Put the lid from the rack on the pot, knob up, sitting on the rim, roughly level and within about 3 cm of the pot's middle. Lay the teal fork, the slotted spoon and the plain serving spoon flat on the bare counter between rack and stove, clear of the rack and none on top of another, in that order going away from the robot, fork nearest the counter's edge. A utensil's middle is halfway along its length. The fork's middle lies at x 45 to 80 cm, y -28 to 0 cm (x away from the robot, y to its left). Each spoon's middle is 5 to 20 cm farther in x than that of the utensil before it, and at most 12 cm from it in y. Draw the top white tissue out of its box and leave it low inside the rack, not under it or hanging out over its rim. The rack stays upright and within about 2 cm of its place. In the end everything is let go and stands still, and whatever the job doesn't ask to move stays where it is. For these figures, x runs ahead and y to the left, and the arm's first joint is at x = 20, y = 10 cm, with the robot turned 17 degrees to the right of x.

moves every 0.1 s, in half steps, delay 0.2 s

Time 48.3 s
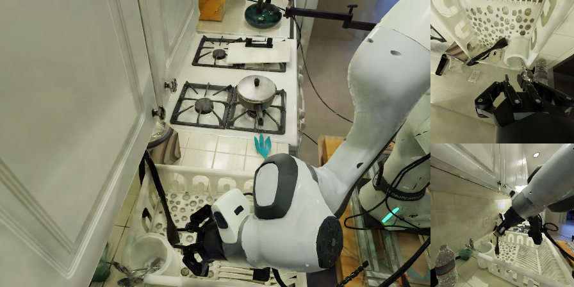C549 R480659319433568531485529405028e599551361

R442534436516478516500
R442532440516478516500
R442528440516476516500
R452526454511484512500
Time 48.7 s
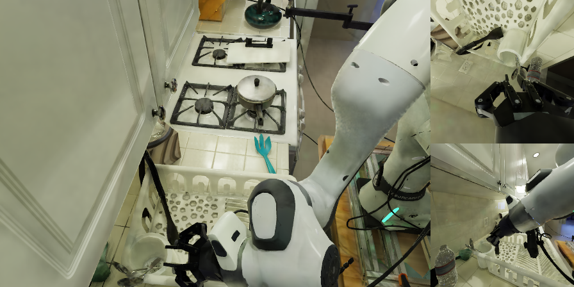C549 R474663310424558528495538408028e591555358

R457526460509486511500
R460522463509488511500
R462520464509488511500
R465520465508488509500
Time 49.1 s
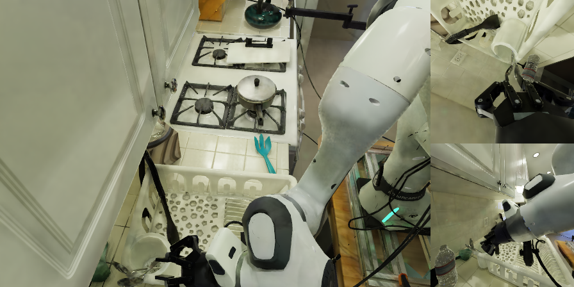C549 R470665305418552525501544410028e586559356

R467520467508490509500
R468518470506490508500
R470518471506492508500
R470518471506492508500
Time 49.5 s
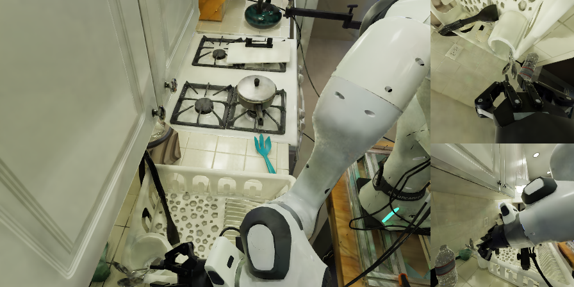C549 R467666302415548522504548412028e584561355

R473518474504494506500
R475516479502494505500
R481514483
R481512487
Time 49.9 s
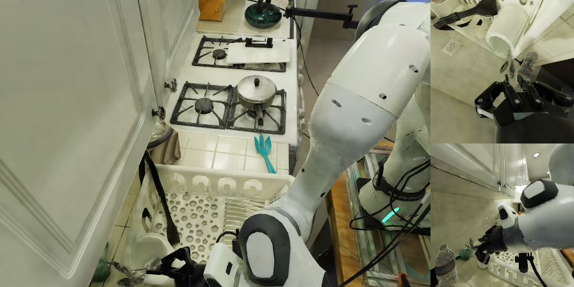C549 R466667299414546521506550414028e582562354

R483512488
R484512486
R485512488
R488510492
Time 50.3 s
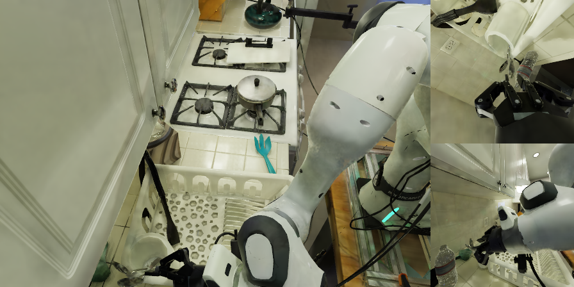C549 R465667299413545520506551414028e581563353

R493506496
hold
hold
R502496501
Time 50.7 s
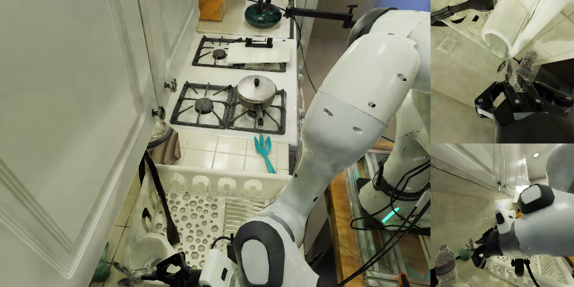C549 R463669297413545520507551414028e579565353

R504496501
R504496501
R503496503
R503496503
R503496503
R503496503
R503496503
R485506506
R470514509503500499500
R459522509
R456526504
R458532498
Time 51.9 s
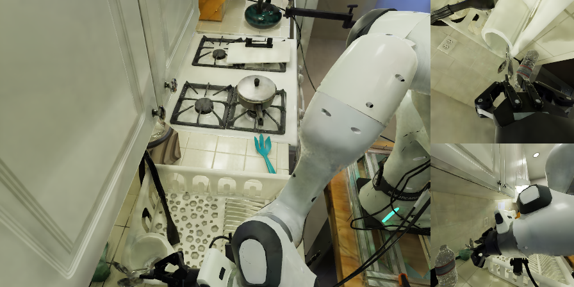C549 R461669299412544520506551414028e579565353

R461534495
R465532492501496496500
R467530493501496496500
R468528493501496496500
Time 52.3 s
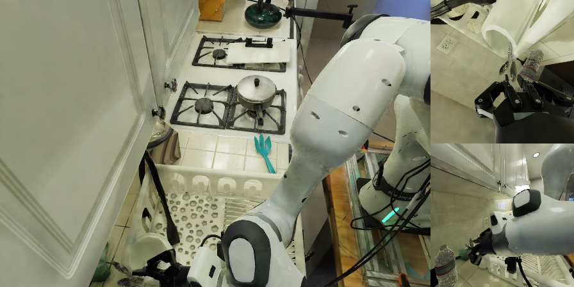C549 R458670300412543521504551414028e577567353

R473524493502496494500
R475524493502496494500
R475524492502496494500
R479522493502494494500
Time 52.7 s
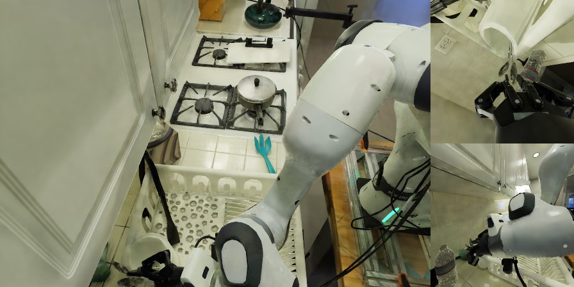C549 R454672301412542521504551414028e574570352

R484522492502494494500
R488520492502494494500
R490518492502494494500
R490518492502494494500
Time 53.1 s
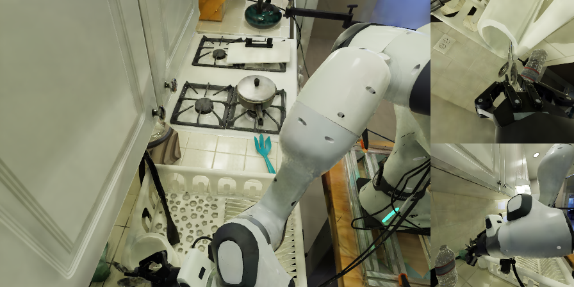C549 R453673301412542522504551414028e573571352

R490518492502494494500
R490516492502496494500
R492512497
R494508498
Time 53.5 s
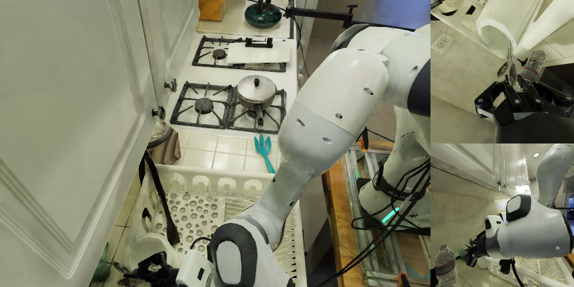C549 R452674300412543520506552415028e573571352

hold
hold
R503498499
R504496499
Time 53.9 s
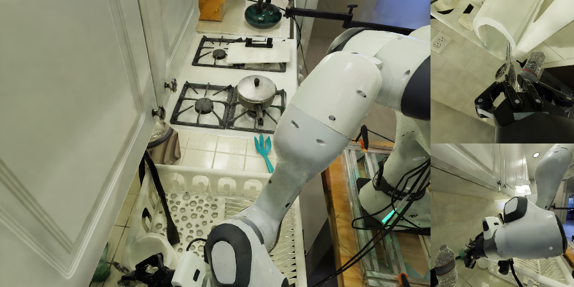C549 R451675300412544520507552415028e571573352

R504498499
R504498499
R504498501
R503498503
R503498503
R503498503
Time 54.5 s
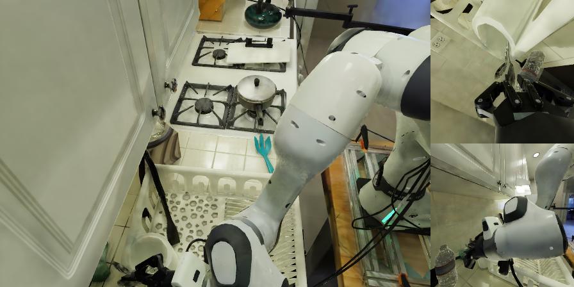C549 R451675299412544520507552415028e571573352

R503498503500502500472
R503498503500502500472
R503498503500502500476
R503498503500500500485
R503498503500500500491
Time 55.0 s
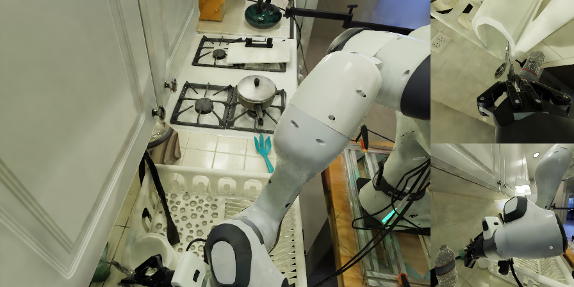C549 R451675299413544520507552415013e571573352

R503498503500500500491
R503498503500500500491
R503498503
R503498503
R503498503
R503498503
R503498503
R503498503
R503498503
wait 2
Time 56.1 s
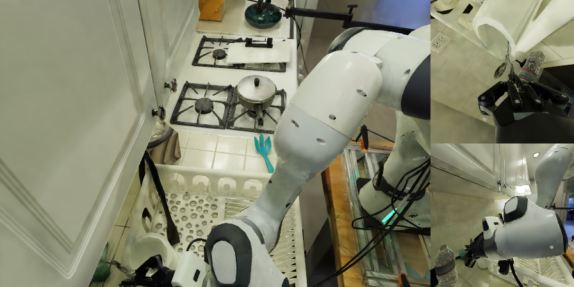C549 R451675299413544520507552415010e571573352

hold
hold
hold
hold
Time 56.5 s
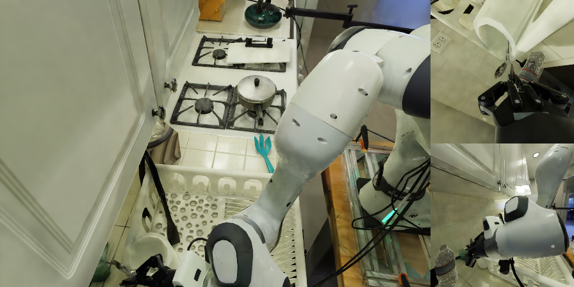C549 R452675300413544520507552415010e572572352

hold
R498458499
R498414499
R499368497
R502338494
R509332492
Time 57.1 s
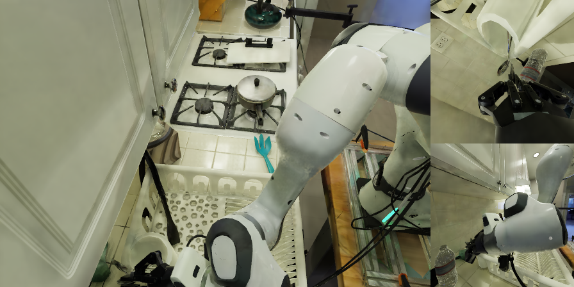C549 R451670300413545521506551414010e574570353

R515338493
R541386510499506491491
R563430526493518483491
R563468526491518482491
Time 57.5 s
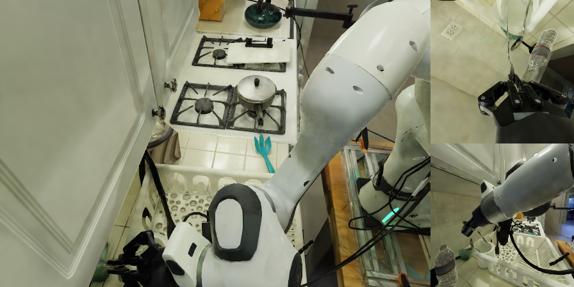C549 R451646301413544521505551414010e583561356

R568484536489522482491
R569488547490526480491
R558490545491522482491
R558490554491524484491
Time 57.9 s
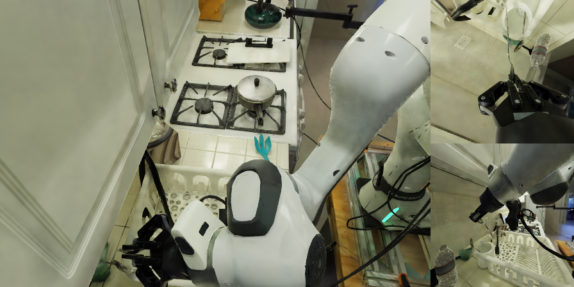C549 R460639305420554526500544410010e592555358

R557492562488526485491
R551496560490524486491
R551500566488524485491
R553502569486524485491
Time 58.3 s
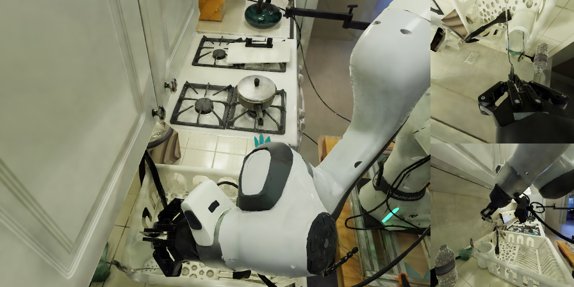C549 R469640313429563532491537408010e599551360

R549504566486524487491
R551502568486524487491
R551504568484524486491
R546502564484520486491
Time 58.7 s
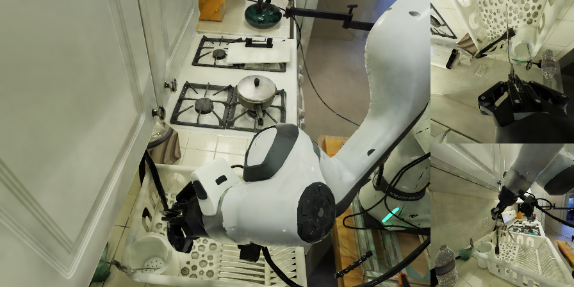C549 R476642325440571536480531407010e605548362

R545502566481520487491
R545502566481522487491
R543502561480520489491
R542502563481520487491
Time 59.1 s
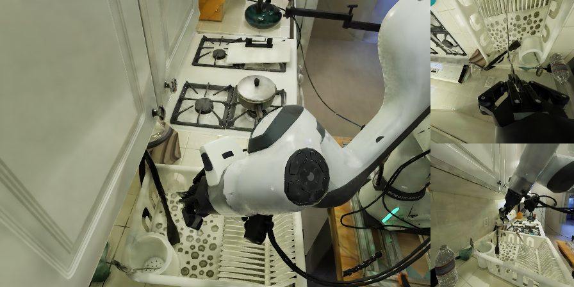C549 R485644336451579538468524408010e612546364

R544504564481520487491
R539502560480518489491
R537504564480520489491
R537504565480520489491
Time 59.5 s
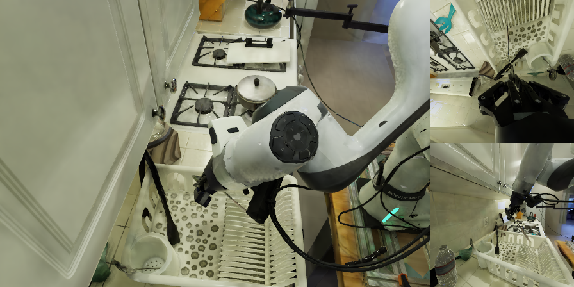C549 R491646346461585536458519411010e618545365

R534504562482520490491
R532506566482520490491
R534508569480522489491
R531508570480520489491
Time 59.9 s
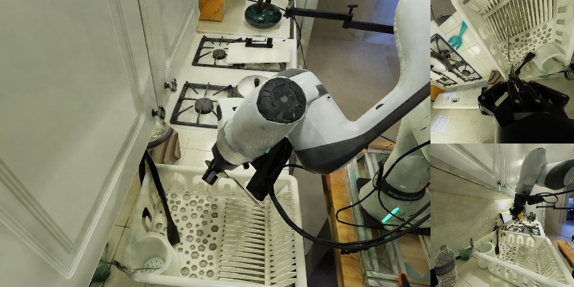C549 R499649359473591532446513417010e623544366

R532510574482520490491
R529510575482522490491
R529510575483522488491
R528512577483522488491
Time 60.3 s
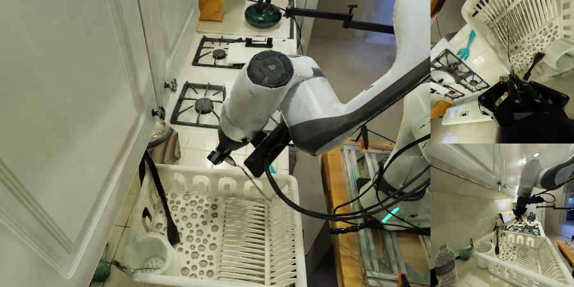C549 R505652371482595525435508424010e626544368

R526512579483522488491
R525514581481522487491
R515506554486514491491
R513508555486514491491
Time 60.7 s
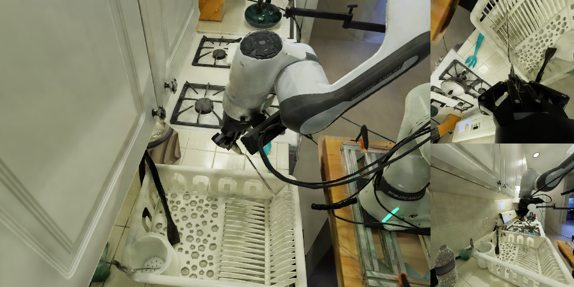C549 R511655383490598518425504434010e627544370

R514510558487516489491
R516516571483518488491
R508512558487514489491
R506516563487514489491
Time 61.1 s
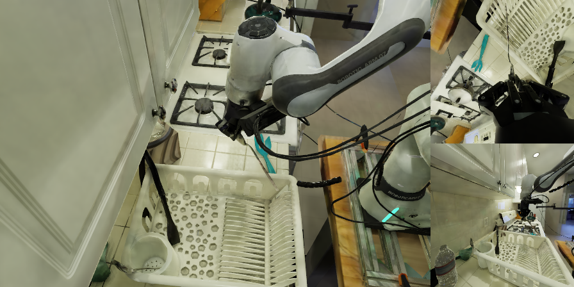C549 R515657393495599512418502443010e627544371

R505518565485516488491
R506520576483520488491
R498514563487514489491
R496514568485514488491
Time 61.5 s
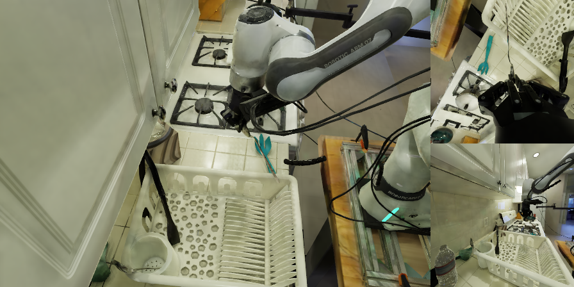C549 R520660403499600505412501452010e626544373

R495516570484516486491
R498520580482518485491
R492516567485512488491
R491524571485514488491
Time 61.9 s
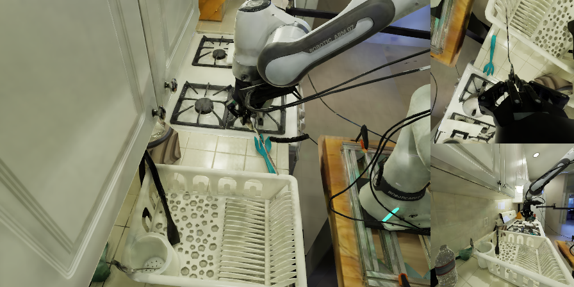C549 R524662413502600497407501463010e623544376

R491530571483516488491
R492534573484516486491
R485554569486514487491
R479572561486512487491
